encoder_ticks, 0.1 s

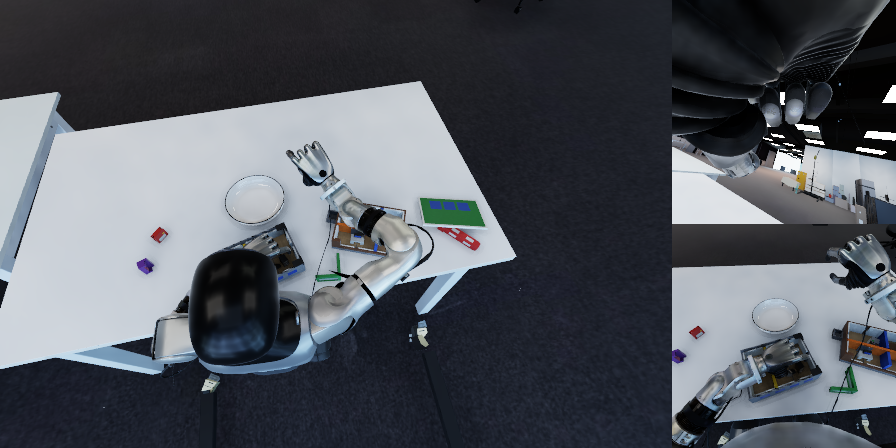R joints -82 -74 94 -10 -7 15 -37, 397 -97 231, 75 37 -55, -39 -41 -82, 28, tips -12 -76 134, -12 -117 132, 0 -81 80, 14 -82 76, 29 -85 72. L joints -3 26 -30 -15 53 -26 -11, 226 -25 35, 6 -56 -82, 53 -68 50, 38, tips -8 67 135, -11 118 133, 0 80 79, 14 84 74, 31 84 74. Camera -142 -125 831, 50 -6 -87, -14 -99 0
1120,1207,3114,1933,1965,2223,1623,28,-12,-76,134,-12,-117,132,0,-81,80,14,-82,76,29,-85,72,2015,2345,1712,1873,2652,1756,1921,38,-8,67,135,-11,118,133,0,80,79,14,84,74,31,84,74

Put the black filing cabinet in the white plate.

1120,1207,3114,1933,1965,2223,1623,31,-12,-77,133,-12,-117,132,0,-81,80,14,-82,76,29,-85,72,2015,2345,1715,1871,2653,1755,1914,0,-5,78,132,-9,108,131,0,80,79,14,84,74,31,84,74
